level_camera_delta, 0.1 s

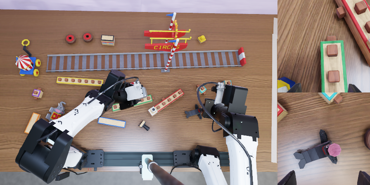R 302 744 165, 6 91 41, 99 1 -16, 47. L 14 823 223, 66 73 19, 21 6 -97, 41. Camera 912, 2 96 28, 100 -2 0

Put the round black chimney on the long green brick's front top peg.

R500500500500500500501 L495496463498526514511
